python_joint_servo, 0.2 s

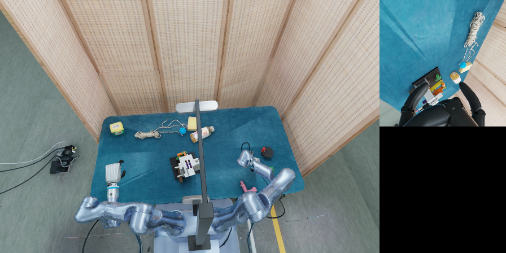R joints 32 -87 61 -103 35 98 326, 369 -342 92, 73 42 -55, 13 -87 -48, 32, tips -32 98 113, -52 122 134, -52 87 95, -55 85 65, -70 83 53. L joints -15 -72 11 -93 74 107 9, 332 409 206, 53 -50 -69, 82 7 57, 47, tips 24 95 123, 45 130 140, 38 76 82, 48 74 63, 62 70 51. Camera -181 36 1406, 54 -2 -84, -6 -100 -1
right.servo_j([0.555, -1.512, 1.063, -1.791, 0.612, 1.707, 5.688])
right.gripper.move(0.032)
right.move_thumb(-0.032, 0.098, 0.113)
right.move_index(-0.052, 0.122, 0.134)
right.move_middle(-0.052, 0.087, 0.095)
right.move_ring(-0.055, 0.085, 0.065)
right.move_little(-0.070, 0.083, 0.053)
left.servo_j([-0.257, -1.261, 0.194, -1.625, 1.284, 1.861, 0.162])
left.gripper.move(0.047)
left.move_thumb(0.024, 0.095, 0.123)
left.move_index(0.045, 0.130, 0.140)
left.move_middle(0.038, 0.076, 0.082)
left.move_ring(0.048, 0.074, 0.063)
left.move_little(0.062, 0.070, 0.051)

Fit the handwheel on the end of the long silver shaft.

right.servo_j([0.568, -1.532, 1.004, -1.742, 0.512, 1.722, 5.735])
right.gripper.move(0.039)
right.move_thumb(-0.032, 0.098, 0.112)
right.move_index(-0.052, 0.121, 0.134)
left.gripper.move(0.053)
left.move_thumb(0.024, 0.096, 0.122)
